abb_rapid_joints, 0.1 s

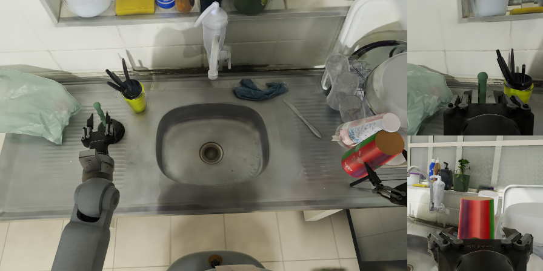R joints -142 50 79 122 55 20 -28, 340 -400 265, 94 33 -5, 33 -94 10, 96. L joints 86 -61 -35 -118 -34 25 -23, 545 363 148, 95 17 -28, 17 -99 -3, 43. Camera 100 56 955, 41 -1 -91, -4 -100 0
T_ROB_R: MoveAbsJ [-141.9,50.2,79.1,121.9,54.8,19.7,-27.9], vmax, fine, tool0;
T_ROB_R: g_MoveTo 96.1;
T_ROB_L: MoveAbsJ [85.7,-60.7,-34.6,-117.9,-34.0,25.1,-23.4], vmax, fine, tool0;
T_ROB_L: g_MoveTo 43.0;

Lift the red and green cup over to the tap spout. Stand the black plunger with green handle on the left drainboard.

T_ROB_R: MoveAbsJ [-139.8,47.6,77.4,122.4,54.1,18.4,-25.0], vmax, fine, tool0;
T_ROB_R: g_MoveTo 94.8;
T_ROB_L: MoveAbsJ [83.1,-60.5,-33.6,-115.0,-34.0,25.0,-22.9], vmax, fine, tool0;
T_ROB_L: g_MoveTo 42.9;
